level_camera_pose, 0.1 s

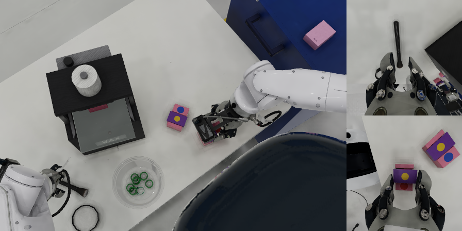R 110 1017 288, -45 87 -22, -44 0 90, 56. L -307 996 143, 4 97 25, 39 -24 89, 32. Camera 1052, 0 95 31, 100 0 0
R527754322455587478456500590056 L423749286504597525539476589032

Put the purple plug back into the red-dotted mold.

R528756322456587478456500590040 L430737280514588546537453580032
